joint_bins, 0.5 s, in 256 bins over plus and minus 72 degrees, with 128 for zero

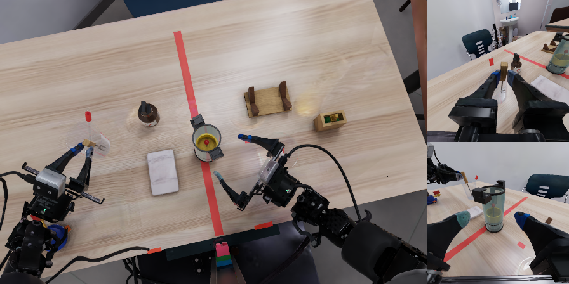R joints 1 26 -45 55 14 10 49, 257 -46 97, 72 69 -6, 69 -72 0, 87. L joints -14 -44 46 39 -21 -24 -60, 327 238 128, 81 -58 -11, -59 -79 -16, 12. Camera 148 15 779, 21 -5 -98, -21 -98 1

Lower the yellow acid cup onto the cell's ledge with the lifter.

128 128 128 128 128 128 128 241 128 129 128 126 129 130 127 0
